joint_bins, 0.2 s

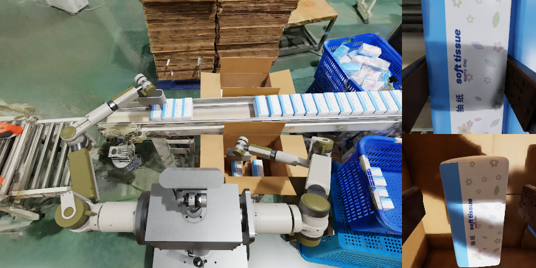R joints -34 62 -87 -120 -74 -116, 443 -233 -249, 0 0 -100, -1 -100 0, 84. L joints -2 67 -70 -85 81 -47, 658 253 56, 21 -5 -98, 0 -100 5, 55. Camera -143 -34 1091, 52 2 -86, 1 -100 -2

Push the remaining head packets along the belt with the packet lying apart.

128 128 128 128 128 128 255 128 132 130 128 128 126 126
